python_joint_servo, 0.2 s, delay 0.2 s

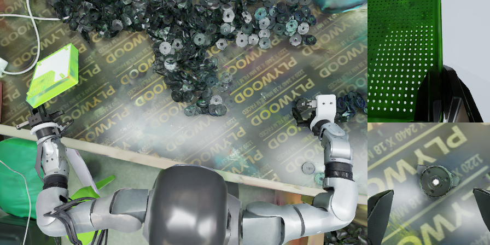R joints -28 -70 21 20 62 34 20, 311 -337 55, 61 9 -79, 14 -99 -1, 80. L joints 33 76 12 11 91 33 -5, 231 494 189, 84 54 -6, -54 84 4, 3. Camera 144 13 851, 10 6 -99, 12 -99 -5
right.servo_j([-0.485, -1.224, 0.374, 0.350, 1.083, 0.587, 0.351])
right.gripper.move(0.080)
left.servo_j([0.570, 1.318, 0.214, 0.199, 1.593, 0.575, -0.079])
left.gripper.move(0.003)

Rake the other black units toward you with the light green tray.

right.gripper.move(0.081)
left.servo_j([0.295, 1.281, 0.046, 0.435, 1.650, 0.544, 0.027])
left.gripper.move(0.000)
